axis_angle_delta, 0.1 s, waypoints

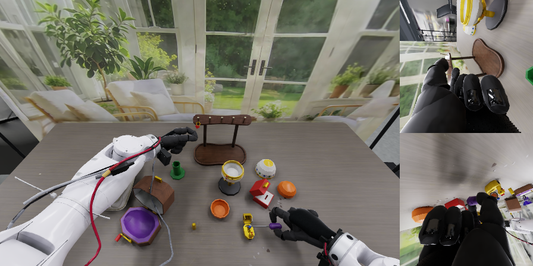R 363 -231 47, 1 74 -67, -100 2 0, 14, tips -12 -138 203, -2 -152 194, -10 -118 108, 4 -115 107, 15 -113 96. L 618 15 171, 2 -98 17, 78 -9 -61, 19, tips -11 144 196, -2 157 183, -8 128 111, 4 125 96, 20 119 86. Camera 167 -8 616, 73 1 -68, 2 -100 0

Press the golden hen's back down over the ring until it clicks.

right position: 0.0 0.1 -0.2; rotation: -0.79 -0.56 0.25 0.2; gripper: 0.0; thumb: 0.0 -0.1 0.0; index: 0.0 0.0 0.0
left position: -2.1 -1.2 -0.4; rotation: 0.40 -0.69 -0.61 13.2; gripper: 2.2; thumb: 0.1 0.0 0.0; index: 0.0 -0.1 0.0
